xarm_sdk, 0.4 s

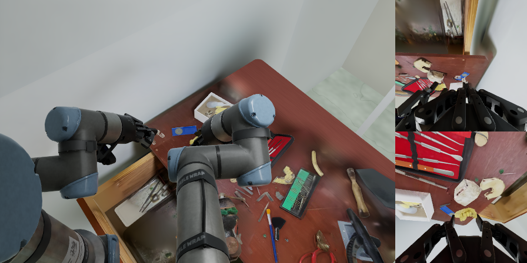R 514 357 70, -19 49 -85, -93 -37 0, 58. L 434 449 100, 64 0 -77, 0 100 0, 3. Camera 222 0 851, 35 41 -84, 76 -66 0
right.set_servo_cartesian([513.9, 357.2, 70.1, -179.9, 32.0, -68.2])
right.set_gripper_position(566)
left.set_servo_cartesian([434.4, 449.0, 100.3, -179.9, 39.9, -180.0])
left.set_gripper_position(34)

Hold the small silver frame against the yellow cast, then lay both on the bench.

right.set_servo_cartesian([453.7, 402.9, 62.3, -179.9, 32.1, -59.8])
right.set_gripper_position(181)
left.set_servo_cartesian([434.5, 449.2, 100.4, -179.9, 39.9, -180.0])
left.set_gripper_position(0)
